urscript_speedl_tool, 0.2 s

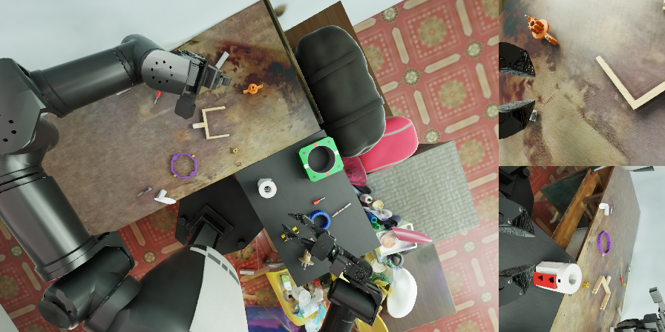R 137 710 -271, -76 50 42, 49 0 87, 37. L -96 761 236, 24 94 24, -87 10 48, 31. Camera 819, 0 99 -11, 100 0 0

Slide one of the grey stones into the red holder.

speedl(in_tool([0.000, 0.000, 0.000, 0.00, 0.00, 0.00]), a=5) # right
rq_move(151) # right
speedl(in_tool([-0.032, 0.036, 0.006, -0.03, -0.17, 0.12]), a=5) # left
rq_move(175) # left
